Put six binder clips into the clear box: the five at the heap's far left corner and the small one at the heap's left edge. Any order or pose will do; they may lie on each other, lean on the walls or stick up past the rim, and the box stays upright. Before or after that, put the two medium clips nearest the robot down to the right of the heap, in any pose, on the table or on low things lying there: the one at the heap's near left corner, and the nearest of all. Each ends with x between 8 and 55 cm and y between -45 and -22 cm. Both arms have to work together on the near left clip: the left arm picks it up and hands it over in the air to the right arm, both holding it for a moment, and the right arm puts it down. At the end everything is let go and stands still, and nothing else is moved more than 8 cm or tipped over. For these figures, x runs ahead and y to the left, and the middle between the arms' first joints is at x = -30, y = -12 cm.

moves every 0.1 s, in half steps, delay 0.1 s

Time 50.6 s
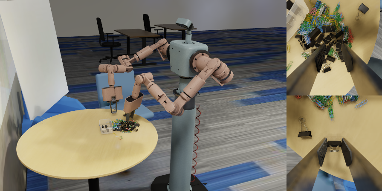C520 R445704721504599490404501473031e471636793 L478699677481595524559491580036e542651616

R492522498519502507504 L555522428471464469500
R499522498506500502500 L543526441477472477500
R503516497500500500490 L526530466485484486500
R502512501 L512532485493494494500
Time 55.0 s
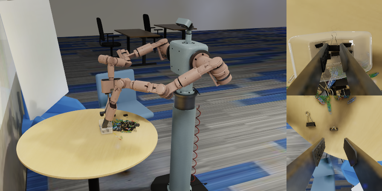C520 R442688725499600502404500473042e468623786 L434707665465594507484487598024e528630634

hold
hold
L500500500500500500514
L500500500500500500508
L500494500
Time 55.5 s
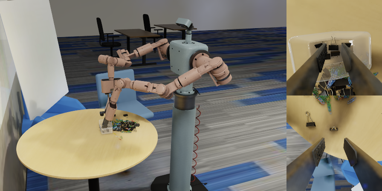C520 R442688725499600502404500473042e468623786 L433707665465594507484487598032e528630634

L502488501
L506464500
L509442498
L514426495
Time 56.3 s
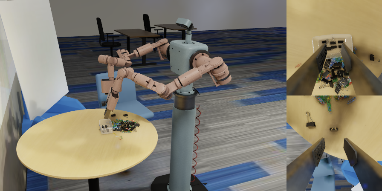C520 R442688725499600502404500473042e468623786 L438688664465594507484487598032e528627628

L501494498
hold
hold
hold
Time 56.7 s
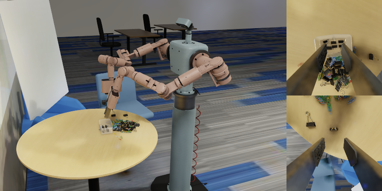C520 R442688725499600502404500473042e468623786 L438686663465593507485487598032e527626626

hold
hold
hold
hold
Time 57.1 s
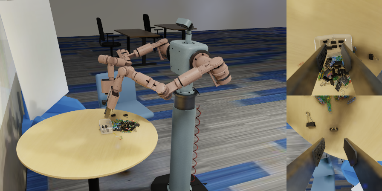C520 R442688725499600502404500473042e468623786 L438686663465593507484487598032e527626626

hold
hold
hold
hold
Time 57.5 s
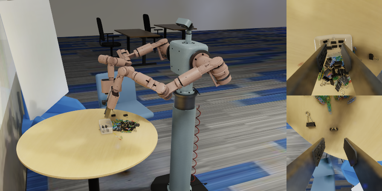C520 R442688725499600502404500473042e468623786 L438686663465593507484487598032e527626626

hold
hold
hold
hold
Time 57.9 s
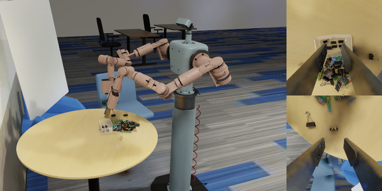C520 R442688725499600502404500473042e468623786 L438686663465593507484487598032e527626626

done
